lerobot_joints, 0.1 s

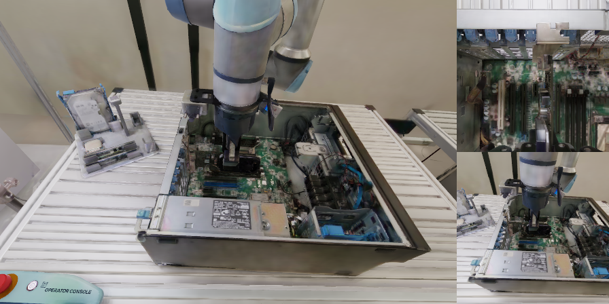R joints 63 -90 120 -121 -90 -116, 452 -93 143, -2 0 -100, -100 6 2, 15. Camera 747 -131 484, -69 8 -72, 4 100 8
{"j1.pos": 62.6, "j2.pos": -89.7, "j3.pos": 119.7, "j4.pos": -120.9, "j5.pos": -89.8, "j6.pos": -115.6, "grip.pos": 16}

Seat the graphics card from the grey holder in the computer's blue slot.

{"j1.pos": 62.2, "j2.pos": -85.6, "j3.pos": 125.1, "j4.pos": -130.1, "j5.pos": -89.8, "j6.pos": -116.0, "grip.pos": 0}
